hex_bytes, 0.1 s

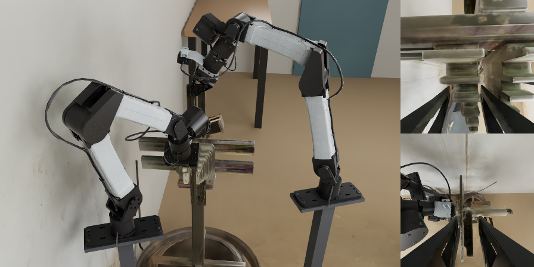R -18 520 1132, -53 84 8, 10 -3 99, 39. L -52 735 1042, 5 86 51, 99 1 -10, 52. Camera 1763, 0 51 86, 100 0 0

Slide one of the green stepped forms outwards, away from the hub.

8028057FF8008008009817FB801800800800800793
